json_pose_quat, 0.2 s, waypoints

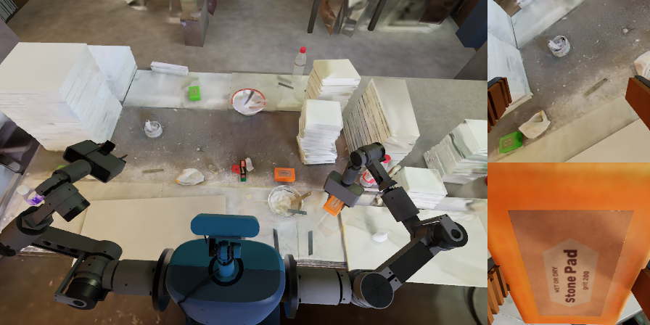R 349 -427 71, -14 -3 -99, -66 -74 11, 56. L 370 403 371, 77 0 -64, -35 -84 -41, 68. Camera -103 -46 1084, 53 2 -85, 4 -100 1
{"right": {"position": [0.349, -0.427, 0.071], "rotation": [0.037, 0.932, -0.356, -0.060], "gripper": 0.056}, "left": {"position": [0.370, 0.403, 0.371], "rotation": [0.118, -0.870, 0.254, -0.406], "gripper": 0.068}}

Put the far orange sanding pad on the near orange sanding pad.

{"right": {"position": [0.353, -0.422, 0.084], "rotation": [0.026, 0.924, -0.375, -0.070], "gripper": 0.049}}
